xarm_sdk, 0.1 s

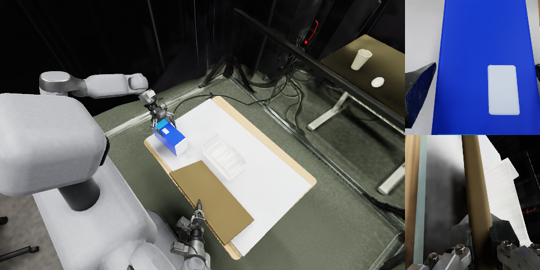R 283 -69 95, 64 69 -34, 48 -2 88, 16. L 402 319 105, 5 -70 -71, -100 -7 0, 88. Camera 100 -319 1100, 36 43 -83, 77 -64 0
right.set_servo_cartesian([283.2, -69.1, 95.3, 111.2, -20.1, 129.5])
right.set_gripper_position(156)
left.set_servo_cartesian([402.4, 319.1, 104.5, -180.0, -45.0, -85.9])
left.set_gripper_position(844)

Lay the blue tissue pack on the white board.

right.set_servo_cartesian([303.9, -70.4, 128.5, 119.3, -26.2, 126.4])
right.set_gripper_position(0)
left.set_servo_cartesian([401.1, 318.8, 94.6, -180.3, -44.8, -85.8])
left.set_gripper_position(823)
